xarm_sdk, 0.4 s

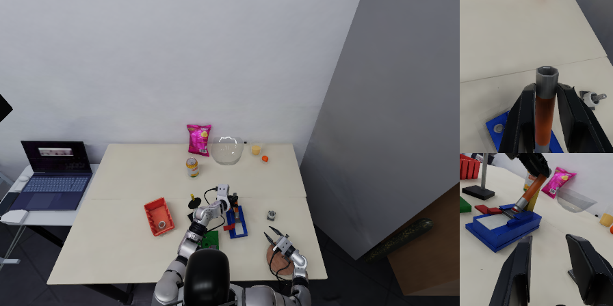R 288 -234 96, 75 66 -3, 63 -70 32, 31. L 442 -88 129, 67 -54 -51, -34 -83 44, 18. Camera -107 -39 1089, 65 -2 -76, -2 -100 2
right.set_servo_cartesian([288.5, -234.4, 95.6, 94.8, -71.0, 127.0])
right.set_gripper_position(318)
left.set_servo_cartesian([442.3, -87.5, 128.9, 139.5, -47.9, 9.8])
left.set_gripper_position(186)

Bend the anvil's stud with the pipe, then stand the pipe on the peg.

right.set_servo_cartesian([288.5, -234.1, 95.5, 94.9, -71.0, 126.8])
right.set_gripper_position(331)
left.set_servo_cartesian([442.4, -86.7, 134.9, 139.6, -49.7, 10.6])
left.set_gripper_position(0)
